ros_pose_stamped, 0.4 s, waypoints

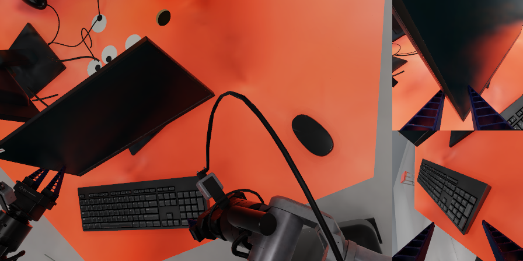R 200 82 84, 26 76 -60, 36 -65 -67, 83. L 401 427 175, 73 -54 -42, -61 -79 -5, 39. Camera 233 -282 862, 18 39 -90, -24 -88 -42
right_pose: {position: {x: 0.1996, y: 0.0816, z: 0.0838}, orientation: {x: -0.887, y: -0.113, z: -0.198, w: 0.401}}
right_gripper: {position: 0.0830}
left_pose: {position: {x: 0.4008, y: 0.4269, z: 0.1753}, orientation: {x: 0.794, y: -0.286, z: 0.514, w: 0.154}}
left_gripper: {position: 0.0390}

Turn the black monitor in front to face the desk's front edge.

right_pose: {position: {x: 0.1995, y: 0.0816, z: 0.0838}, orientation: {x: -0.887, y: -0.113, z: -0.199, w: 0.400}}
right_gripper: {position: 0.0841}
left_pose: {position: {x: 0.4146, y: 0.4326, z: 0.1757}, orientation: {x: 0.781, y: -0.289, z: 0.528, w: 0.165}}
left_gripper: {position: 0.0000}
